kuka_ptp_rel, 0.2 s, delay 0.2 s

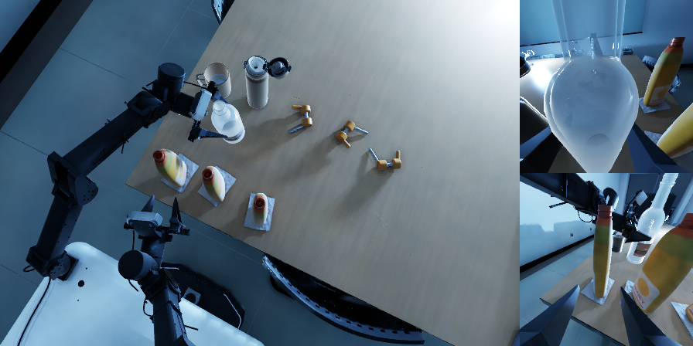R joints 67 110 53 47 47 4, 297 95 128, 92 35 -16, 36 -93 4, 58. L joints -12 147 134 -20 68 41, 563 40 165, 15 -97 -19, -98 -12 -15, 72. Camera 306 -190 973, 21 11 -97, 46 -89 0

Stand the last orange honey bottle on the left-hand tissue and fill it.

R: PTP_REL {A1 0.00, A2 -0.14, A3 -0.03, A4 0.18, A5 0.01, A6 0.11}
R: GRIP(58.3)
L: PTP_REL {A1 -0.36, A2 0.26, A3 -2.31, A4 2.69, A5 -0.12, A6 -0.74}
L: GRIP(31.1)
